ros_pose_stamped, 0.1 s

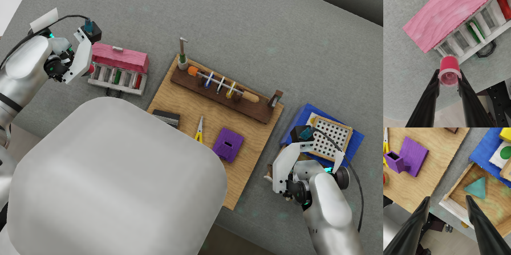R 263 -167 104, 20 34 -92, 56 -81 -18, 40. L 248 276 59, 22 -18 -96, -39 -92 9, 20. Camera 114 -53 1007, 14 8 -99, 49 -87 0
right_pose: {position: {x: 0.2627, y: -0.1666, z: 0.1043}, orientation: {x: -0.939, y: -0.279, z: -0.147, w: 0.139}}
right_gripper: {position: 0.0398}
left_pose: {position: {x: 0.2479, y: 0.2758, z: 0.0586}, orientation: {x: 0.970, y: -0.193, z: 0.126, w: 0.070}}
left_gripper: {position: 0.0199}

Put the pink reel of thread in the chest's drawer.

right_pose: {position: {x: 0.2478, y: -0.1290, z: 0.1278}, orientation: {x: -0.927, y: -0.204, z: -0.173, w: 0.263}}
right_gripper: {position: 0.0412}
left_pose: {position: {x: 0.2422, y: 0.2413, z: 0.0822}, orientation: {x: 0.935, y: -0.237, z: 0.223, w: 0.144}}
left_gripper: {position: 0.0000}
